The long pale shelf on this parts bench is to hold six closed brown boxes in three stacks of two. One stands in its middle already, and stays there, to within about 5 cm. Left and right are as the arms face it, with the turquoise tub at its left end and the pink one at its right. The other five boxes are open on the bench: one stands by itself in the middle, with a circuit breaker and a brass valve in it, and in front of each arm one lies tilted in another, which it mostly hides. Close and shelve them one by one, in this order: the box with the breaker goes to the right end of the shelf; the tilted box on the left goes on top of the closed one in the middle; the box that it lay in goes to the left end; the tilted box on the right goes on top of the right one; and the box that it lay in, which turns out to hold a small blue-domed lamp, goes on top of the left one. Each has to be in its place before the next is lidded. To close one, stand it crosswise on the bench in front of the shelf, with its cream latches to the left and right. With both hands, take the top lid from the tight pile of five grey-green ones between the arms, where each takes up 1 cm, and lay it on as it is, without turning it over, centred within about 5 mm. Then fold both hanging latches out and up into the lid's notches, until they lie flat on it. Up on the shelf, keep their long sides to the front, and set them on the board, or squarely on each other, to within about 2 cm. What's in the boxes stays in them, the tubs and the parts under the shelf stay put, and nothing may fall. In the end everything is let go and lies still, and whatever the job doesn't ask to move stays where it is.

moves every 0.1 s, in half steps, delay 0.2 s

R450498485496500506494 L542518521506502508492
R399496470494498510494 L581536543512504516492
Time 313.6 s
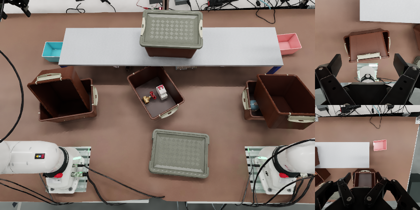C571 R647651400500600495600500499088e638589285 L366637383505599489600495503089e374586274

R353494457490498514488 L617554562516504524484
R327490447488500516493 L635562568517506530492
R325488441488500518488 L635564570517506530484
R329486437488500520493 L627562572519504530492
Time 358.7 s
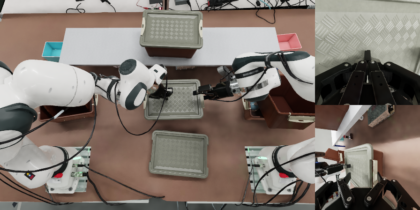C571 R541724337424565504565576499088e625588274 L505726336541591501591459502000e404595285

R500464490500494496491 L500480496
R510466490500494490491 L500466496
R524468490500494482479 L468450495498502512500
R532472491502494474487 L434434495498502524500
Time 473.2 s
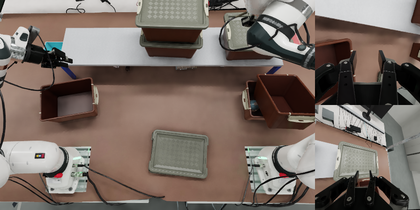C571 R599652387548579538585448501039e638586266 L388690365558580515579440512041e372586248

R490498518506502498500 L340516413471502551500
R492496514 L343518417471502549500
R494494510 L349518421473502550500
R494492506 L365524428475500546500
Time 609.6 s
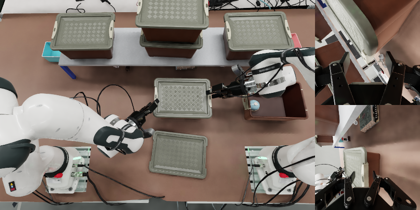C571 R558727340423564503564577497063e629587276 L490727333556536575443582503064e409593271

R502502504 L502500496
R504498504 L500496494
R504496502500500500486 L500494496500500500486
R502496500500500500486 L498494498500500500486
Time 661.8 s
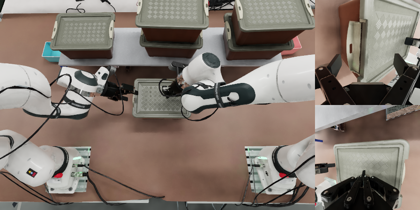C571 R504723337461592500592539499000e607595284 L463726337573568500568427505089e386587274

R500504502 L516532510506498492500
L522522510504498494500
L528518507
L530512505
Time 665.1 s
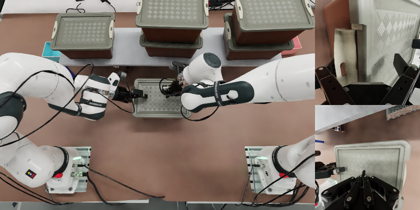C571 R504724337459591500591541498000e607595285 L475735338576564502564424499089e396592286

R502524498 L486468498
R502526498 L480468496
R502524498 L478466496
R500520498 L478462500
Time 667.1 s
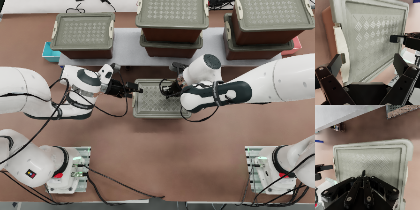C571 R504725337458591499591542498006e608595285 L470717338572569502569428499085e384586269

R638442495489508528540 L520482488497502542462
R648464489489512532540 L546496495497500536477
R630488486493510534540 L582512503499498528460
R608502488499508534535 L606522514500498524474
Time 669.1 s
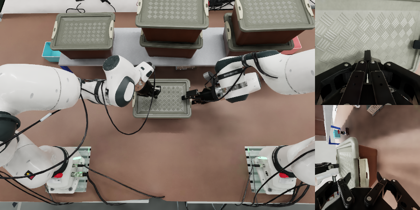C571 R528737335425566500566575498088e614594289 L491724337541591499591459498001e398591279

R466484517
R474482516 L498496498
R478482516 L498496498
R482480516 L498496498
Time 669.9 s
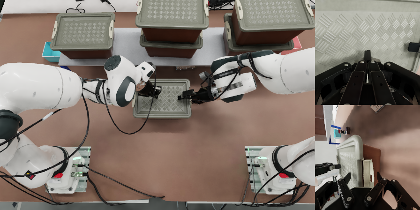C571 R523736336424565500565576498088e612595290 L492724337541591499591459498001e399591280

R496492502 L498496498
L498496500
L496496500
L496498500
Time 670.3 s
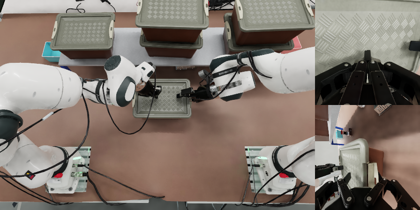C571 R522735337423564501564577499088e612595290 L492724337541591499591459498001e399591280

L496498498
L496500498
L496500498
L496502498
L496502498
L496502498
L496502498
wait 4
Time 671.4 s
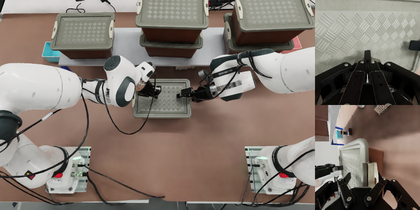C571 R522735337423564501564577498088e612595290 L492724337541591499591459498001e398591279

R500490500 L502504502
R500484500 L504512504
R504478500 L504516504
R508476498 L504520504
R516478496 L504522504
R518476496 L506524506
R520474498 L508522508
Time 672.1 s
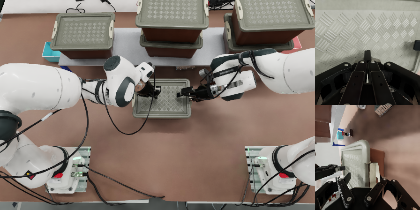C571 R522732337423564502564577497088e613594288 L491724337540592499592460498001e398591279

R522472500 L510520508
R524470502 L510520508
R524468504 L510518508
R522466504 L512516506
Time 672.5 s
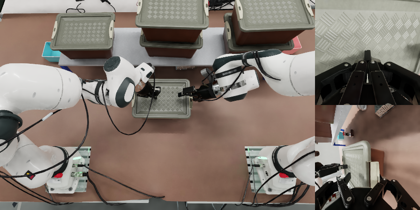C571 R523729337423564502564577497088e615592285 L491725337540592499592460498001e398591280

R516464506 L510512504
R510460506 L510512504
R504458506 L510512504
R498456506 L508512502
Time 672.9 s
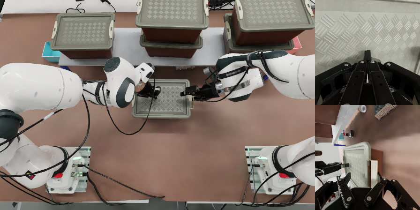C571 R526727336424565502565576497088e617591282 L491726337540591500591460498001e399592280

R492456508 L506512502
R488458506502494502500 L504504500
R488464502502494502500 L502498500
R500466500500494496491 L502482500
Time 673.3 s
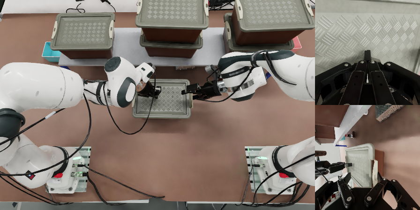C571 R527722337424565503564576497088e620589278 L492726338541591500591459498001e399592281

R510466500500494490491 L500468498
R524470498500496482479 L468452499498500512500
R534474499502496474487 L436436499498500524500
R548490495503496458468 L394432500499498540500
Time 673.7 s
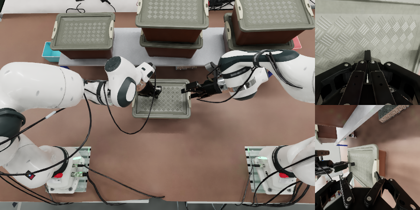C571 R527718337425566501566575497079e622588275 L492726338541591500591459498001e399592280

R558504495501498444479 L364432502501496550500
R556512495501498440461 L342442497503496558500
R544512497503498452476 L374456496503494542500
R544516499503498452481 L370466496505494544500
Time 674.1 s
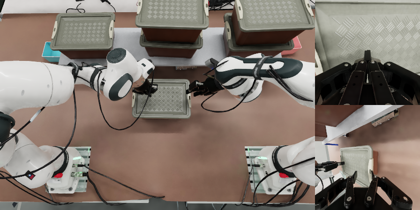C571 R534717337445583500583555497047e625587269 L479721339519598497598481496001e394589276

R540516505503498464500 L402474498505494532500
R548520509501500456480 L394482498505494532500
R556526507499498446480 L386484502505494532500
R550536507499498442477 L386494504506494526500
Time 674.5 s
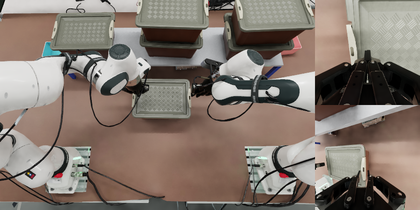C571 R539719336464593501593536498027e625587267 L467719338502600497600497496001e391588273

R534540511499498442492 L394500504508494518500
R516548516497498448493 L414512502508494510500
R504560520495498450500 L432522501508496508500
R490562524495498466500 L448530503508496506500
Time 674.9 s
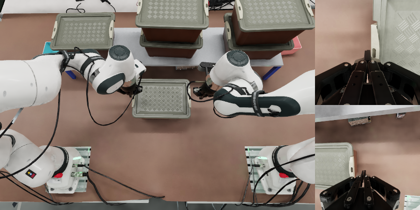C571 R547722334490600502599510497004e624587269 L457722338494600496600506496001e390588273

R480558526494498480500 L460538505508496504500
R480544526494498490500 L474536510508496504500
R488528522496498494500 L482532510508496504500
R494514522 L484516512506496504500
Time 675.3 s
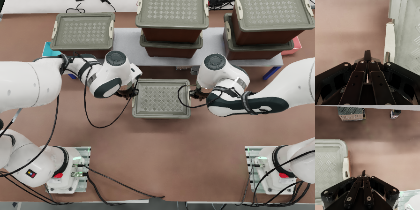C571 R547729334506600501600494497000e619589277 L453729337493600497600507496001e390588275

R498506522 L484502512506496504500
R500506520500496496500 L484490512506494504500
R502506520500496496500 L484484514508494504500
R500508518 L484482514508496504500
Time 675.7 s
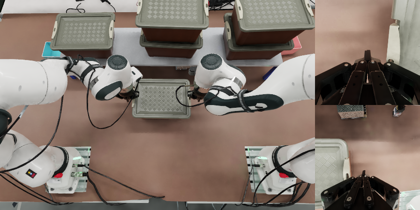C571 R546731334507600499600493497000e617590281 L453734337493600497600507496001e392589278

R500508514 L482482514508496504500
R498508508 L484482512506496504500
R498506502 L486482508504496502500
L490486502
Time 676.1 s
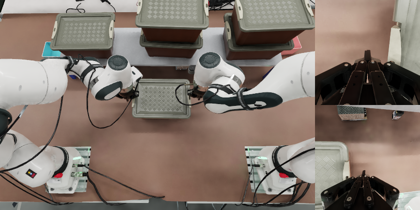C571 R546731337508600500600492498000e617591282 L452734338492600498600508497001e392589278

L490490498
R500496498 L490496494
R500496498 L492500492
R502496498 L494502492
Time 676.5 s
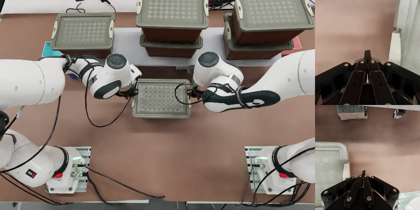C571 R546732337508600499600491498000e616592284 L452731339492600500600508499001e391589277

R502496498 L496504494
R502496498
R502496498
R502496498
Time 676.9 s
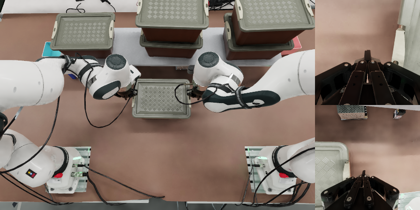C571 R546732337508600499600492498000e616591283 L450732338491600500600509499001e391589276

R502496498
R504496500
R504496500
R504498498
R504500498
R504502496
R504502496
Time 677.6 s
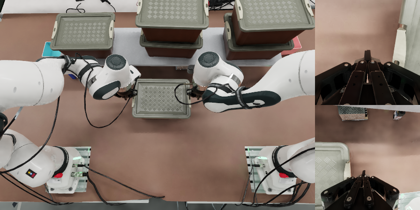C571 R545731337508600499600492498000e617591283 L450732338491600499600509499001e391589276

R504502496
hold
R492500500 L514500500
R484500500 L524500500
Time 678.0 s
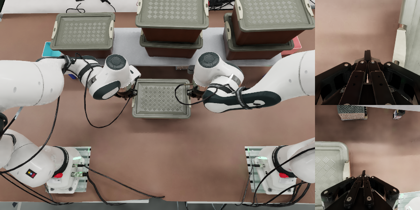C571 R546732337509600499600491498000e617591283 L450732338491600499600509499001e391589276

R474500500 L532500501
R468500501 L536500503
R462500503 L536502505
R460500503 L534504505
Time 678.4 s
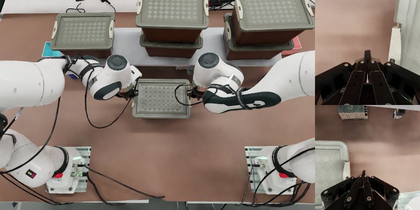C571 R545731336508600499600492499000e617591283 L452731338492600500600508499001e391589276

R460502503 L532506505
R460502503 L530508503
R460504505 L528508503
R460504505 L528506505
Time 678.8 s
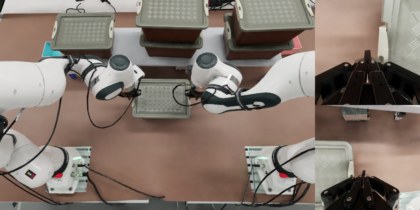C571 R543730336508600501600492499000e616591282 L456729338493600501600507499001e392589276

R462506505 L528506505
R466506505 L526504504
R470504503 L524504504
R472504503 L522502504
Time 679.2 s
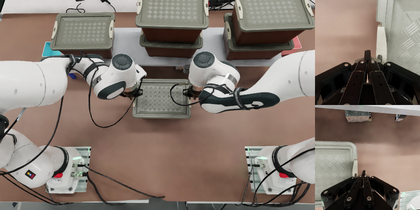C571 R540728336508600501600492499000e616591283 L458728338492600501600508499001e392589276

R474504504 L520502504
R476502504 L520500502
R478504504 L518502502
R478506502 L518502502
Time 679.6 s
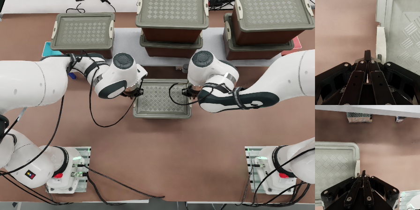C571 R539727336508600501600492499000e616592283 L459728338492600501600508499001e392589276

R478508502 L516504502
R478508502 L516504502
R478508502 L516506500
R478508502 L516506500
R480508502 L516506500
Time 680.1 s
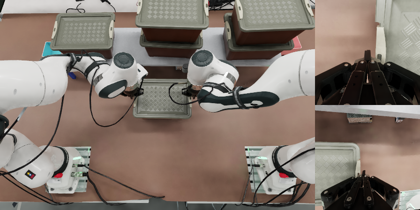C571 R539727337508600501600492499000e615592283 L459727338492600501600508499001e392589276

R484510502 L514508502
R486510502 L512508502
R486510502 L512508502
R486510502 L512508502
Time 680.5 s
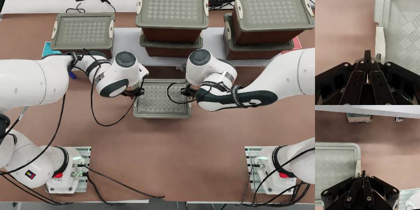C571 R538727337510600499600490498000e615592284 L459727338491600500600509499000e393589276

R486510502 L512508502
R486510502 L512508502
R486510502 L512508502
R486510502 L512508502
R486510502 L512508502
R486510502 L512508502
R486510502 L512508502
R506508496 L494508500
R524508492500502502500 L478506498502502498500
R536496493 L466494499
R548482493 L454482499
R548464495502500508500 L448468499500502494500
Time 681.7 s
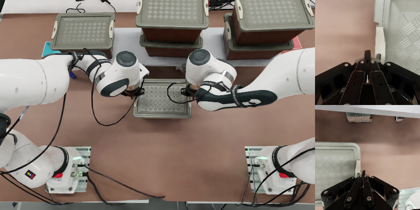C571 R539727336510599499599490498000e615592283 L459727338490600499600510499001e393589276

R550448493502500512500 L444452499500502490500
R546450495518458500500 L450452499500502474500
R544458497534418487500 L456458497501502460500
R536470497546386475500 L462468499503502450500
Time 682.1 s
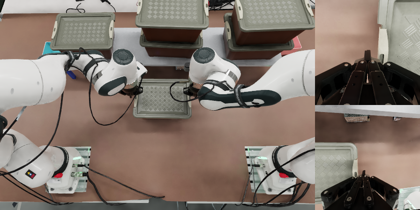C571 R541724336509600499600491499000e617591281 L458725339493600499600507499001e391588275

R528480489551372467500 L460478499503502448500
R526484486551368461500 L462480499505500448514
R530484491551366457500 L468482497505500448500
R534484493549368451500 L474480496505500448500
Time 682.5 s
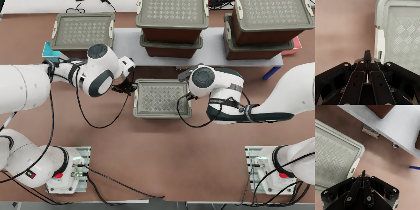C571 R543721338515595528584473547000e619588273 L457721341517598497598483499001e385586269

R538484495547370445500 L476480496505502448492
R540486491547376439500 L478478498507500448492
R540486489547378437500 L478478500507500446492
R534486477549390443500 L480476496505500446500
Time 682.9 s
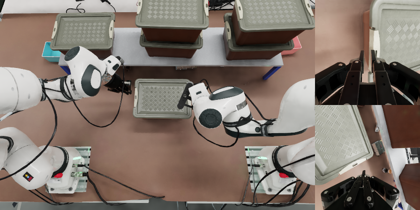C571 R543720338506580560529441575000e621587268 L457719342543590496590457499010e381586268

R531486469549398449500 L482476494503500446500
R523484452549412459514 L486480494503500452510
R517482442551424471500 L490488494503500458510
R513480434550434481506 L496504492503500472530
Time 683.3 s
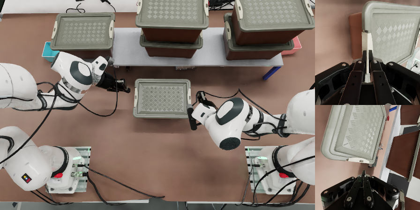C571 R543720336484563576469424557000e622587264 L457717343566575497575434499006e379586269

R509480430550438487494 L498520494502498484520
R511484438544448491504 L502530494502498492539
R515490448538458493509 L506534496504498494527
R519500468526474494530 L510534498504498496540
